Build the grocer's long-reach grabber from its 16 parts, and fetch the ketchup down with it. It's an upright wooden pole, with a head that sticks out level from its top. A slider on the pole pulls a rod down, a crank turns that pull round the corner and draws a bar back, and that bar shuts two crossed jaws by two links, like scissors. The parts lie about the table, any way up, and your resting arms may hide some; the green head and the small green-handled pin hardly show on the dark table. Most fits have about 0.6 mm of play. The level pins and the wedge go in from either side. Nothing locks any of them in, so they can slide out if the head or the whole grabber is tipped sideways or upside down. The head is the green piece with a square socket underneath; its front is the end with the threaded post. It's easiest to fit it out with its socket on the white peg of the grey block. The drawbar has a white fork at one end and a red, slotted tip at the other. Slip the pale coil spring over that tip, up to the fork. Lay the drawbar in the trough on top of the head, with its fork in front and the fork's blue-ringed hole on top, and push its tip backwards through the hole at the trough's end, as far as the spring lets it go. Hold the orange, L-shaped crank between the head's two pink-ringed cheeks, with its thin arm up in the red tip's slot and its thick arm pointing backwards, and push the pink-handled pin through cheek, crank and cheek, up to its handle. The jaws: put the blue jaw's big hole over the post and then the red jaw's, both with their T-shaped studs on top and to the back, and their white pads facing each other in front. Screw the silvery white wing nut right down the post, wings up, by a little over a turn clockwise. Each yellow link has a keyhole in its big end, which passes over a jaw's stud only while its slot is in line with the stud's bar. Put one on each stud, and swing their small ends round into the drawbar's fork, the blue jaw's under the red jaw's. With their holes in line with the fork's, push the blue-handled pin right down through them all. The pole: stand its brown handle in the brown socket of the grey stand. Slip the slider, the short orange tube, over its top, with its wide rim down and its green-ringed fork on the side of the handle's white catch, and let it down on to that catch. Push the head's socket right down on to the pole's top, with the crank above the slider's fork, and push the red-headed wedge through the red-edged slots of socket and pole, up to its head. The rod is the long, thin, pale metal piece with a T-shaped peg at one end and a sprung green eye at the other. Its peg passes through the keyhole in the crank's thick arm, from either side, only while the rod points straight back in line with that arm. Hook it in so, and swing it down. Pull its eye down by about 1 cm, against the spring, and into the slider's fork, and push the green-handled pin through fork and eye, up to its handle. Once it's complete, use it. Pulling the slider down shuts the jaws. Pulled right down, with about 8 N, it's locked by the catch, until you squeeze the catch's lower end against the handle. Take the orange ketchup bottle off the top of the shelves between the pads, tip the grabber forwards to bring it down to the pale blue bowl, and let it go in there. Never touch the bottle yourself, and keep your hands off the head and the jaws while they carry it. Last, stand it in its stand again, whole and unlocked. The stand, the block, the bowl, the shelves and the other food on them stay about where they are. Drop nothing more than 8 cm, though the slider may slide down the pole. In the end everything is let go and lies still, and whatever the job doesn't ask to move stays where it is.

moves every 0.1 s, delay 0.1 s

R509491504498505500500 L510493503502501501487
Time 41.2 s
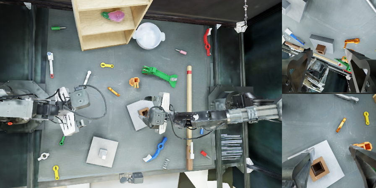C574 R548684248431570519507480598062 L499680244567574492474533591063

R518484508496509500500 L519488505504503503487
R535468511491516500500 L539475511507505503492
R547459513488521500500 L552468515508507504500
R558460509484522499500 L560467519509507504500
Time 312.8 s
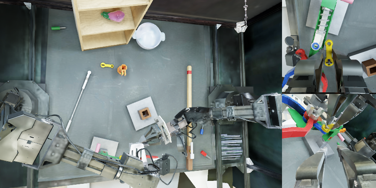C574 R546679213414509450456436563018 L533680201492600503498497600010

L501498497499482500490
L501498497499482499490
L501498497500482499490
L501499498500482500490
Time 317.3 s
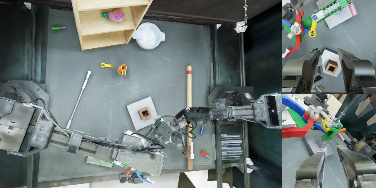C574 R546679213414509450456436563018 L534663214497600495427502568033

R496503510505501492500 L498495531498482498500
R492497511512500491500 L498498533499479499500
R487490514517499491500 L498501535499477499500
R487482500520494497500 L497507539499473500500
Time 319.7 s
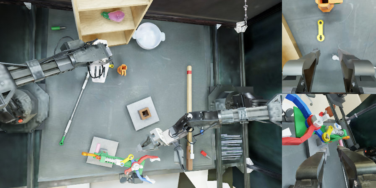C574 R542674208422534447445423531018 L511695289503600503496504400033

R499498500 L498506498
R499498500 L498506498
L498506498
L498506498
L499505498
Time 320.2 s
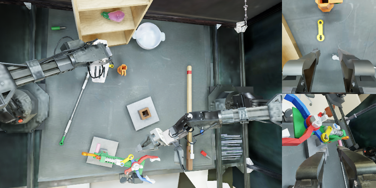C574 R542673208422534447445422531018 L511695289503600503496504400033

L499504498
L500503499
L500503499
L500502499
hold
L500502499
L500502499
hold
L500502499
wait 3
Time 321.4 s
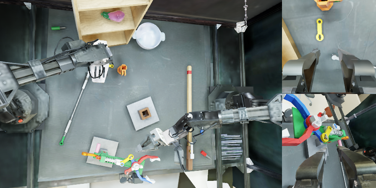C574 R542673208422533447445422531018 L510696288501600503496503400034

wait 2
L507504504
L513509510
L521517516
L526522521502499499500
L520524517
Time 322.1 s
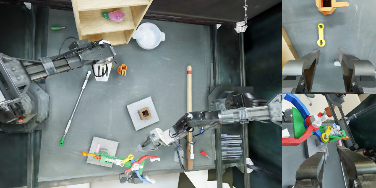C574 R542673208422533447445422531018 L514702291499600502496502400034

L513523512
L507519508
L506515507
L503511505
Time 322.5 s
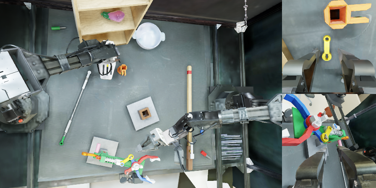C574 R542673208422533447445422531018 L518711294500600503496503400034

L501508504
L499504503
L499501503
L498501503
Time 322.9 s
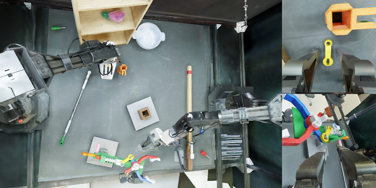C574 R542673208422533447445422531018 L519713294501600503496503400034

L498501502
L498501503
L498501503
L498501503
L498501503
L498501503
L498501503
L498501503
L498501502
L498501503
L498501503
L498501503
L498501503
L498501503
L498501503
L498501503
L498501503
L498501503
L498501502
L498501503
L498501503
L498501503
L498501503
L498501502
L498501503
L498501503
L498501503
L498501503
L498501503
L498501502
L498501503
L498502504
L497502505
L497502505
L497502505
L497502505
L497502505
L497502505
L497502505
L497502504
L497502504
L497502505
L497502505
L497502505
L497502505
L496503504
L497502504
L497502504500499500465
L497502505500499500465
L497502504500499500479
L497501505500499500490
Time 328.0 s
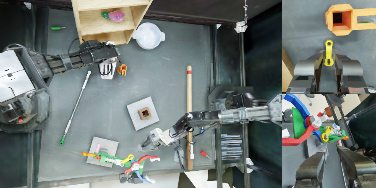C574 R542673208422533447445422531018 L519713294501600503496503400011

L496502505500499501490
L496502505500499501490
L496502504
L497501505
L496502505
L496502505
L496502505
L496502505
L496502505
L497502504
L496502505
L496502505
L497501506
L496502505
L496502505
L496502505
L497502504
L496502505
L496497505
L497493504
L496482504
L498470503
L496466494497502501490
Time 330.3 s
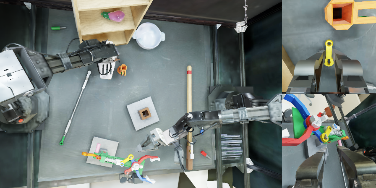C574 R542673208422533447445422531018 L516712294498600501497501400010

L494468484494504502490
L498470470492511502490
L505469459492517501490
L517461451494525498490
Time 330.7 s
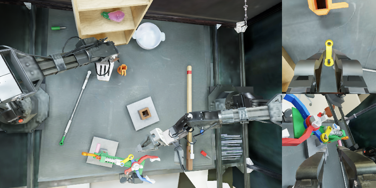C574 R542673208422533447445422531018 L513704287493599493489492401010

L525454448496529495490
L526448447497531493490
L524445447498531492490
L520445446499531492490
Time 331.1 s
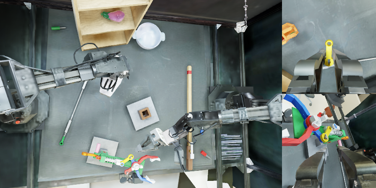C574 R542673208422533447445422531018 L519693271492599489460487409010

L516444446499531492490
L511443445499531491490
L506443445499531491490
L500443445499532491490
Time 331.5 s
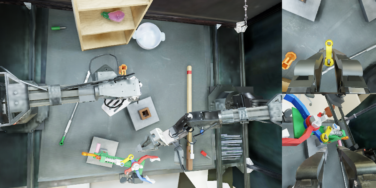C574 R542673208422533447445422531018 L524675250494599489425489435010

L496443445499532491490
L491442445498532491490
L487444446498532491490
L483445445498534491490
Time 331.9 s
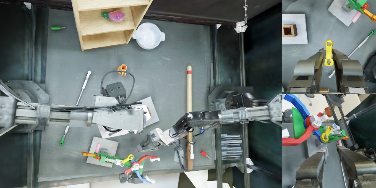C574 R542673208422533447445422531018 L523661233497599490407493464010

L480446446499535491490
L479451443499537491490
L479456441500538491490
L491476442501535493490
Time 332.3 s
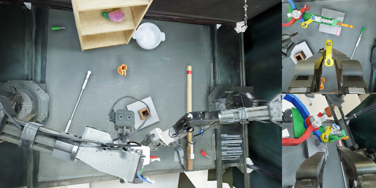C574 R542673208422533447445422531018 L516644211500599489401501513010

L504496443503532496490
L520518452505523498490
L530534460506516499490
L534543468506510500490
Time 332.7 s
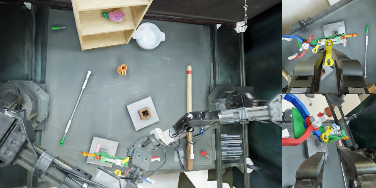C574 R542673208422533447445422531018 L519646193498600494412501547010

L534546472505508499490
L525540479503506499490
L517535484502505498490
L510521491500503497490
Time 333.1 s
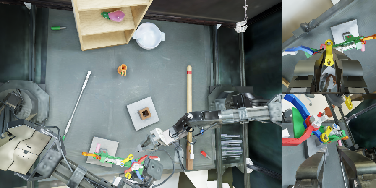C574 R542673208422533447445422531018 L529664185495600501416496554010

L504513496500502497490
L501505498
hold
L499496499
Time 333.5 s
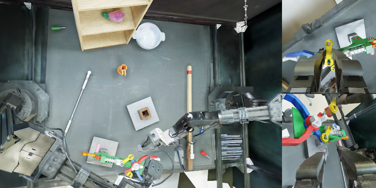C574 R542673208422533447445422531018 L531670184497600501416497555010

L499495499
L499495499
L499495498
L499494499
L500494498
L500494498
L499494499
L499494499
L500494498
L500494498
L500494499
L500494498
L500494499
L500493498
L500494498
L500494499
L500493498
L500494498
L500493498
L500493498
L500493499
L500493498
L500494499
L500494499
L500494498
L500493498
L500493498
L500493498
L500493498
L500493498
L500493499
L500493498
L500494499
L500494499
L500494498
L500493498
L500493499
L500493499
L500493498
L500493499
L500493498
L499490498499502498490
L499487498499503497490
L499487497499502497490
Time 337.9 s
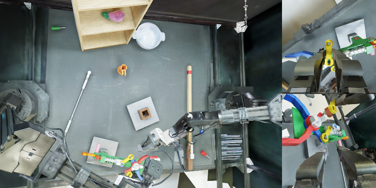C574 R542673208422533447445422531018 L531670184496600501417496555010

L500488497499501497490
L501489498498501497490
L501489498498501497490
L502488498498501497490
L501488499499501497490
L501489499499501497490
L501489499499501497490
L501488498498501497490
L501488498498501497490
L501488498498501497490
L501488499499501497490
L501488499499501497490
L501489498498501497490
L501489498498501497490
L502490498498500497490
L501492499498500497490
L501495498498500498490
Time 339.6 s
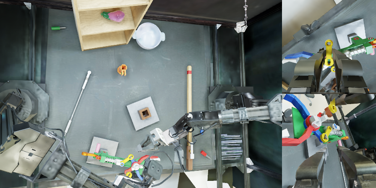C574 R542673208422533447445422531018 L531671183496600501417496556010

L500498498498500498490
L499500499498499498490
L499501499497499498490
L500498499497499498490
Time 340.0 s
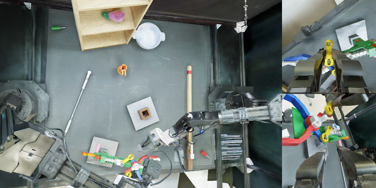C574 R542673208422533447445422531018 L531674183496600500417496556010

L500495499497499498490
L501491500498499498490
L501489501
L501488502499499497490
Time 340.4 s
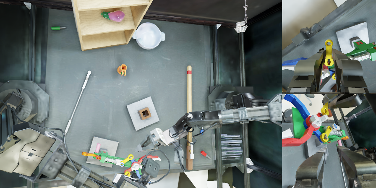C574 R542673208422533447445422531018 L530676182495600499417497556010

L501488501498499497490
L501488501498499497490
L501488501
L501487502
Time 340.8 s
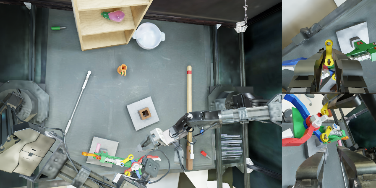C574 R542673208422533447445422531018 L530676182495600499417497556010

L501487502
L501487501
L501487501499499497490
L501487501499499497490
L501487500498500497490
L501487500498500497490
L501487500498500497490
L501488501499499497490
L501489501499499496490
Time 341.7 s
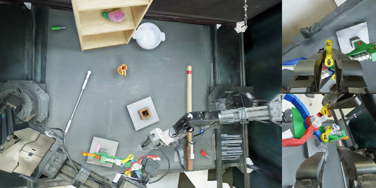C574 R542673208422533447445422531018 L530676182495600499417497556010

L501492500499498495490
L502493500500497493490
L502492500500497493490
L501491500499498494490
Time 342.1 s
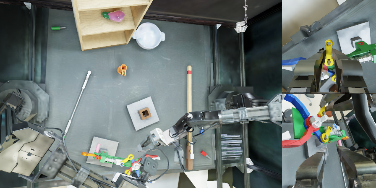C574 R542673208422533447445422531018 L531678183497600500415498553010

L501489500499499495490
L501488500499500496490
L501488500499500496490
L501487500499500497490
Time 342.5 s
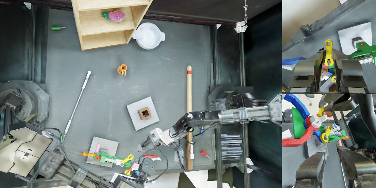C574 R542673208422533447445422531018 L531679182500600501415500552010

L501488500499500497490
L501488500499500497490
L501488500499500497490
L502488500499500497490
L501488500499500497490
L502488500499500497490
L502488500499500497490
L502488500499500497490
L502488500499500497490
L500487501498507496490
L498486502497514496490
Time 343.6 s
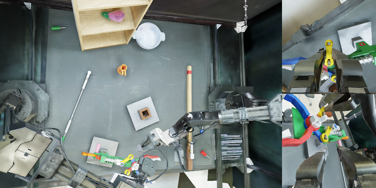C574 R542673208422533447445422531018 L531678183501600501415500553010

L496490503497525497490
L494493504497533498490
L496494504497537499490
L499494504497539499490
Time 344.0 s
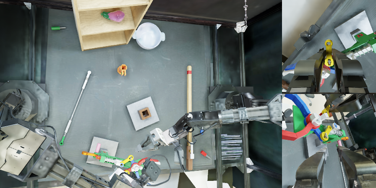C574 R542673208422533447445422531018 L529677184501600499432502574011

L500494504497539499490
L501494505498539499490
L501494505498538499490
L502494505498539499490
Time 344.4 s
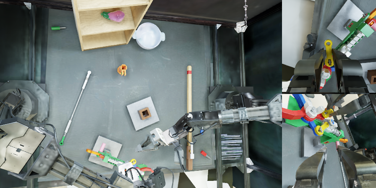C574 R542673208422533447445422531018 L528676186499600498482502598011

L502494503498539499490
L502494501498539499490
L503494501498533498490
L505495502498526498490
